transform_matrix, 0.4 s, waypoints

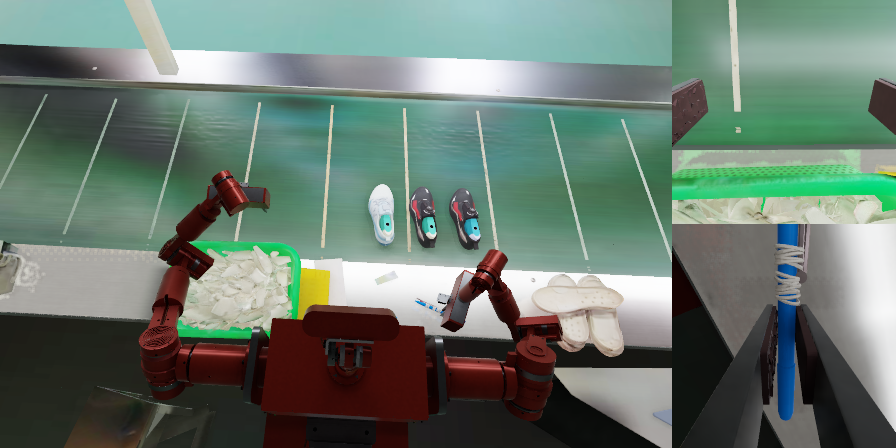R 235 -318 48, -1 5 -100, 93 -37 -3, 10. L 503 316 181, 28 -1 -96, 0 -100 1, 94. Camera -109 26 1298, 46 1 -89, 5 -100 1
right matrix: 0.367 0.930 -0.007 0.235 0.929 -0.366 0.055 -0.318 0.049 -0.026 -0.998 0.048; gripper: 0.010
left matrix: 0.961 -0.002 0.276 0.503 0.001 -1.000 -0.010 0.316 0.276 0.009 -0.961 0.181; gripper: 0.094

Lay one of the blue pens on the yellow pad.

right matrix: 0.706 0.705 -0.069 0.244 0.706 -0.693 0.150 -0.187 0.058 -0.154 -0.986 0.067; gripper: 0.000
left matrix: 0.962 -0.006 0.274 0.503 -0.002 -1.000 -0.012 0.313 0.274 0.011 -0.962 0.180; gripper: 0.093
